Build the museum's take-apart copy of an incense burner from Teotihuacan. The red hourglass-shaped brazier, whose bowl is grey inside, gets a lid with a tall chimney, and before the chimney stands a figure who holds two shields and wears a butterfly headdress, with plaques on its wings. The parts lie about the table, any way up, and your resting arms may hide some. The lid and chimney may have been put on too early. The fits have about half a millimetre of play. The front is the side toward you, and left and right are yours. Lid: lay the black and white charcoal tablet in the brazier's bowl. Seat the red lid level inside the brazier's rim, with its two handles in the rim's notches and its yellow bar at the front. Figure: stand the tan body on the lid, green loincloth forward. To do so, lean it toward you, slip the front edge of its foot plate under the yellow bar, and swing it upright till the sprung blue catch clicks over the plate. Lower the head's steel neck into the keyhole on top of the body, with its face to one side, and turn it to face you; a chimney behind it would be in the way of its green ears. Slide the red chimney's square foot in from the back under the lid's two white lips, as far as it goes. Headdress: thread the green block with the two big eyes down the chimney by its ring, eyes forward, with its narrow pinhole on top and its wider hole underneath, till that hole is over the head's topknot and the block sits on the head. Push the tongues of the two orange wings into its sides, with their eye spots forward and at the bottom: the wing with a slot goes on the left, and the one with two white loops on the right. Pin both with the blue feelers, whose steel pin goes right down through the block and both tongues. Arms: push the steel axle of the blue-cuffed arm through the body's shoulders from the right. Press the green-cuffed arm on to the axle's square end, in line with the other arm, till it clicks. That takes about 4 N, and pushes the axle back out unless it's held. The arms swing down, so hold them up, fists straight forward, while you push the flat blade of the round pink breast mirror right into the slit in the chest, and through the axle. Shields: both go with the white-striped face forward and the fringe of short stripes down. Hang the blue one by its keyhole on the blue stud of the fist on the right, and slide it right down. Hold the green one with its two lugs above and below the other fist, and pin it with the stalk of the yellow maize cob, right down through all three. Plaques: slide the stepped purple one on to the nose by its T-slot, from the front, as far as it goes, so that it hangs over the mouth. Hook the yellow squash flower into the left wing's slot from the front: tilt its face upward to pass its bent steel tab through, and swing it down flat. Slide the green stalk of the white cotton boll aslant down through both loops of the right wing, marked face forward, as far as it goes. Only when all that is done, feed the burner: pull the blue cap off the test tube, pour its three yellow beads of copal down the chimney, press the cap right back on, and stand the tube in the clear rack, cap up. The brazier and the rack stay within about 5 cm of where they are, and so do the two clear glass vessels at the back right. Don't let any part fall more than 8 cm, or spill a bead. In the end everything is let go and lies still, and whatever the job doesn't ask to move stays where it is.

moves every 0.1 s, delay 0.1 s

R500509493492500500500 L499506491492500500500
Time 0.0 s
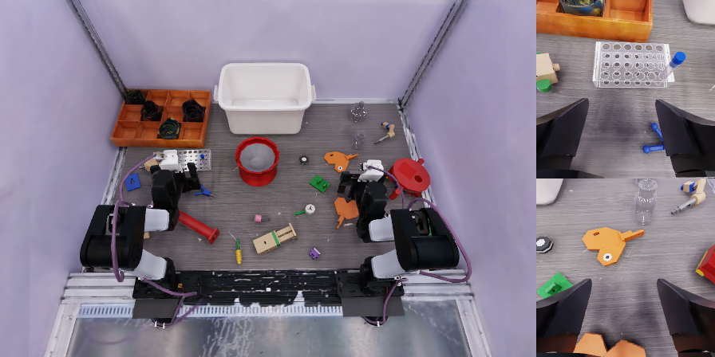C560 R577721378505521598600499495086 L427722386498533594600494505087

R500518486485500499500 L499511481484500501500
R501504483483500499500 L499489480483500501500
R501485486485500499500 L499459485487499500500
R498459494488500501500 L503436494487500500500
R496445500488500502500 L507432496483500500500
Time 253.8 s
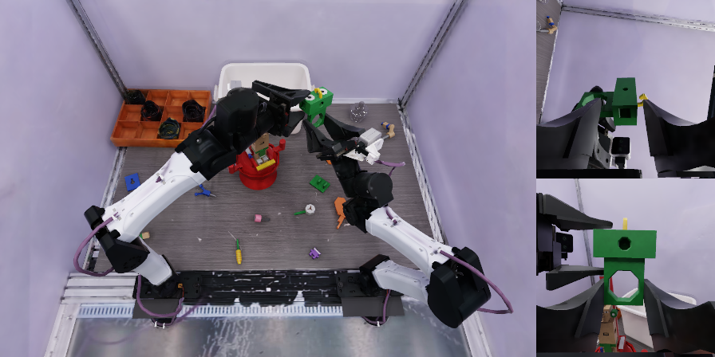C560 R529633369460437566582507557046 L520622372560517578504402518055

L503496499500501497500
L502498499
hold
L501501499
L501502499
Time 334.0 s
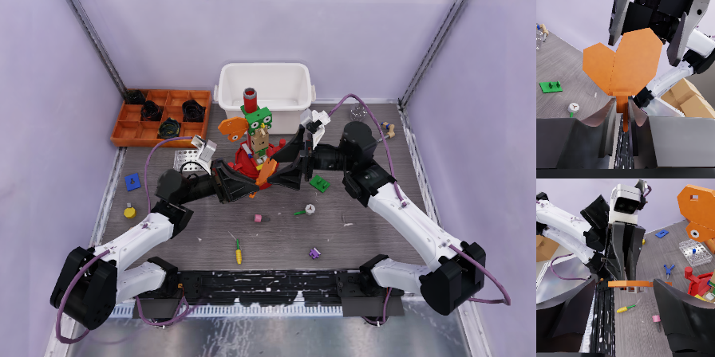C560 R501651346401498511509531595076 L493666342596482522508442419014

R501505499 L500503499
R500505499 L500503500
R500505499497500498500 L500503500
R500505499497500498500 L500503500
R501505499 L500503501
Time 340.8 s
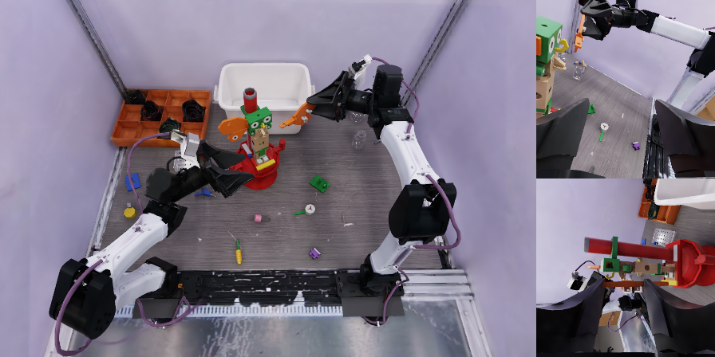C560 R531653403416517551529594517051 L490653356584471546535463414086

R491489520496506502490 L504458565522443517500
R487492501498503501490 L498462552517441523500
R486491495500501501490 L492466541514440527500
R488491494 L487472525508442530500
R492490495 L482475513505443532500
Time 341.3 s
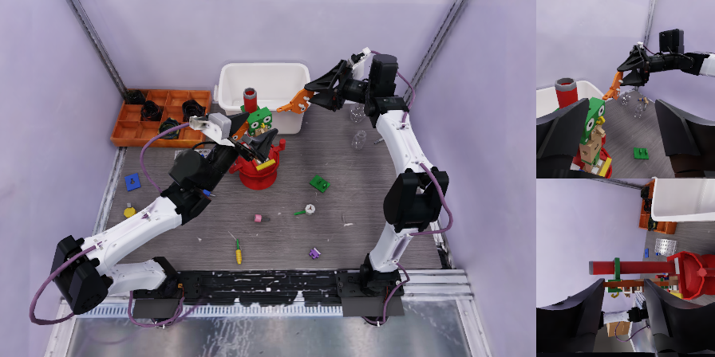C560 R529653408418519554528595510051 L497631370551466579582492443086

R496489497503500500490 L485491508499447533500
R497488497504500500490 L488504506496449533500
R497487496504500500490 L496535510491452535500
R497487497504500500490 L503557512487454538500
R497488497504500500490 L510570510486460536500
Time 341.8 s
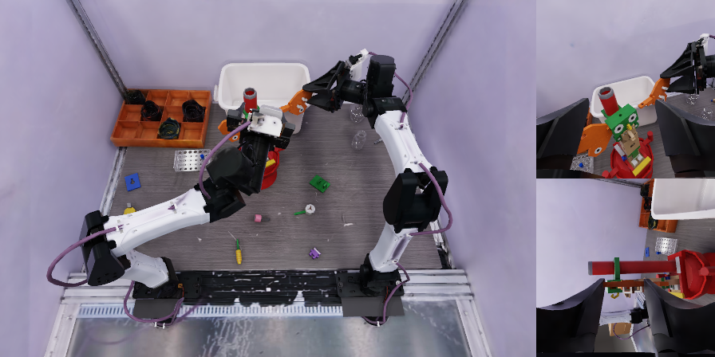C560 R528653408418519554528595509051 L499632372511480597596526495086

R498488496504500500490 L516571505486467534500
R499489497504500500490 L514554500490478524500
R500491499503500500490 L513537497493486516500
R500495501 L505516496497492507500
R500498502 L502503497499496502500
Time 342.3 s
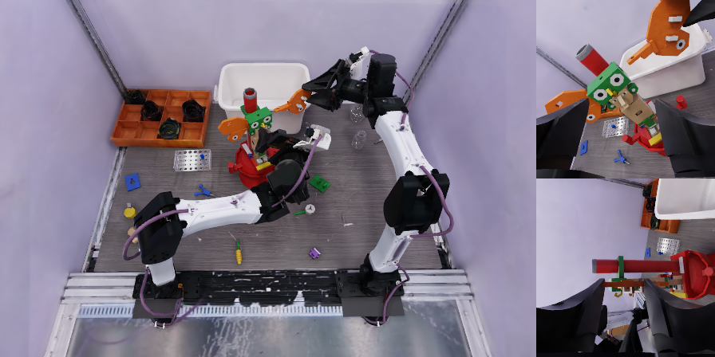C560 R528651406418518555528595511051 L505655374487492599581557515086

R500499502 L501499497
R500499502 L503500498
R500500502 L504501498
R500501502 L504501498
R500502502 L504501498
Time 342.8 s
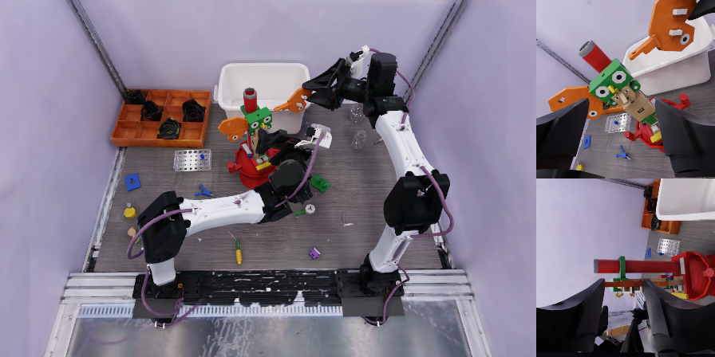C560 R528650406418517555528595513051 L505654374485493599580557517086

R500503502 L504502499
R500503502 L503502500
R500503502 L502502501
R500503502 L502502501
R500503502
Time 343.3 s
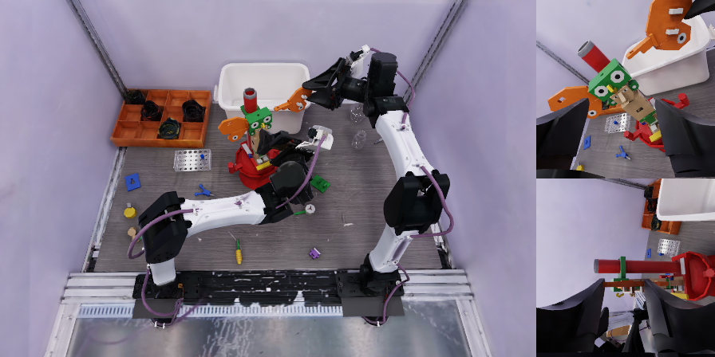C560 R528650406418517555528595513051 L505654374485493599580557516086

R500503502
R500503502
R500504502
R500504501
R500503501
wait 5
R499500499
R498500498500500499490
R497500497501501499490
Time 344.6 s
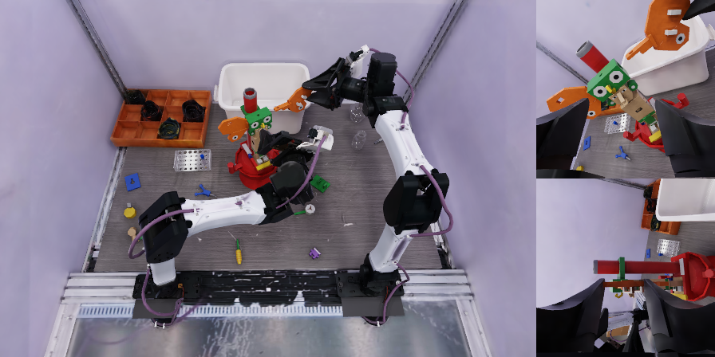C560 R528650407418517555528595513051 L506654374486492599580558516086

R496499496
R495499495501501498490
R496499494
R497498493
R497497492501502498490
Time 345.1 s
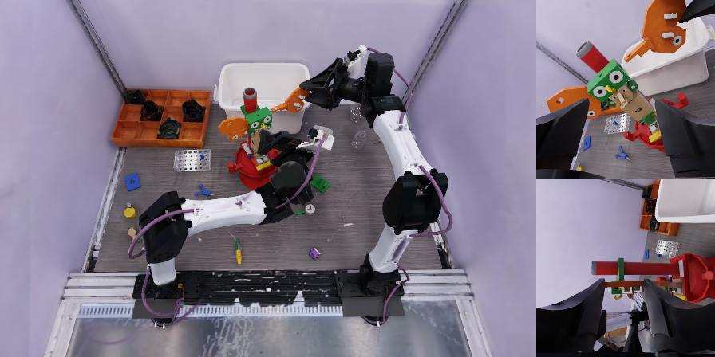C560 R526651407419518555530594514051 L506654374486492599580558516086

R497497492
R497496490
R497495489500502498490
R498495488
R499494488
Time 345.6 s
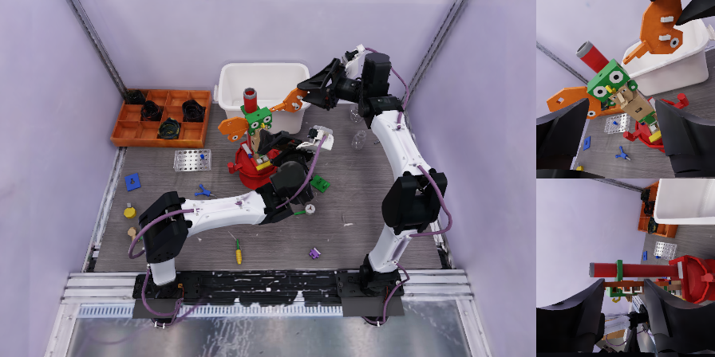C560 R525651407420519557532594515051 L506654374486492599580558516086

R500494487
R501495488
R501495488
R501496488
R501496488
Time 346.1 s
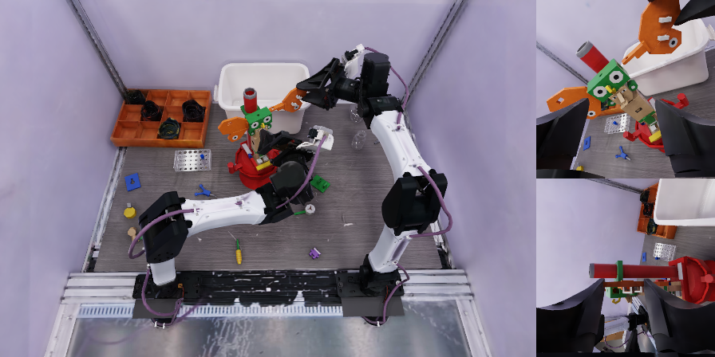C560 R524651407420519557533593515051 L506654374486492599580558516086

R501496489
R500498493
R500502498
R500506501
R500507502
